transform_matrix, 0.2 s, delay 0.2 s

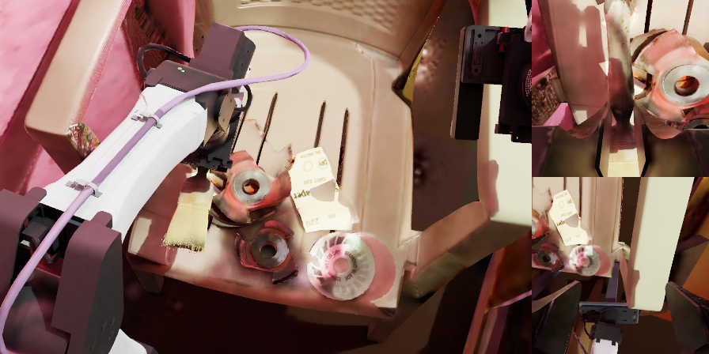R 279 -223 322, 48 2 -88, 2 -100 -1, 87. L 313 114 91, 28 8 -96, -14 -98 -13, 22. Camera 13 1 801, 37 3 -93, 7 -100 0
right matrix: 0.877 0.018 0.481 0.279 0.012 -1.000 0.016 -0.223 0.481 -0.009 -0.877 0.322; gripper: 0.087
left matrix: 0.950 -0.138 0.278 0.313 -0.168 -0.982 0.085 0.114 0.262 -0.127 -0.957 0.091; gripper: 0.022

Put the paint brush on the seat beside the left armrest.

left matrix: 0.918 -0.061 0.391 0.303 -0.129 -0.980 0.151 0.164 0.374 -0.189 -0.908 0.076; gripper: 0.000
